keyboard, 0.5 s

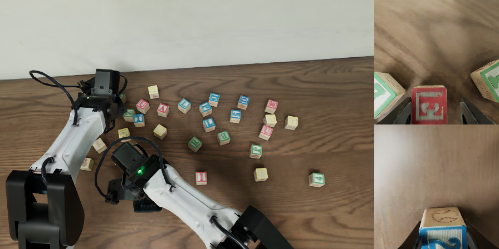R -127 729 143, -24 97 -2, -7 1 100, 30. L -265 713 412, -32 82 47, 83 0 56, 42. Camera 749, -1 89 45, 100 1 0

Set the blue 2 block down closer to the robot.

R> a1 x15 L> a2 r6 i1
